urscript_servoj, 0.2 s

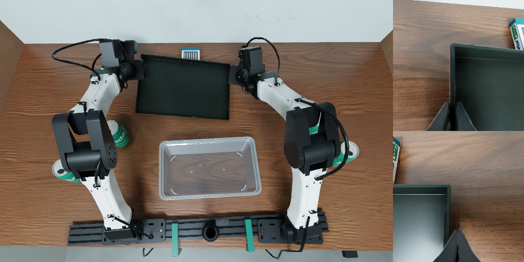R joints 15 130 93 -11 -2 19, 569 -104 67, 66 20 -73, 2 -97 -25, 0. L joints 2 125 94 -17 13 0, 573 259 107, 68 -18 -71, -7 -98 17, 6. Camera 49 34 808, 35 1 -94, 0 -100 -2
servoj([0.2545, 2.2610, 1.6309, -0.1891, -0.0383, 0.3322]) # right
rq_move(255) # right
servoj([0.0412, 2.1859, 1.6432, -0.2939, 0.2318, 0.0028]) # left
rq_move(240) # left

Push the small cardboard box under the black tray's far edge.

servoj([0.2281, 2.3643, 1.8398, -0.2435, -0.0617, 0.2932]) # right
servoj([0.0168, 2.3553, 1.8402, -0.3409, 0.2536, -0.0851]) # left
rq_move(255) # left
